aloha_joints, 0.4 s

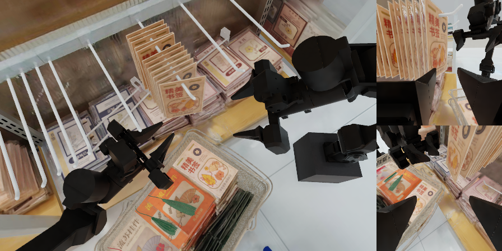R joints 1 69 67 -38 -1 0, 186 -166 251, 39 66 -65, 86 -52 -1, 86. L joints 7 112 57 62 18 -2, 244 -15 219, 24 -96 12, -97 -24 0, 34. Camera 55 29 680, 35 -19 -92, -50 -87 -1
[0.124, 1.956, 1.000, 1.080, 0.322, -0.036, 0.40, 0.016, 1.209, 1.168, -0.664, -0.017, -0.005, 1.00]

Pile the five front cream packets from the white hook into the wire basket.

[0.164, 2.026, 1.092, 1.052, 0.362, -0.046, 0.42, 0.016, 1.209, 1.168, -0.664, -0.017, -0.005, 1.00]
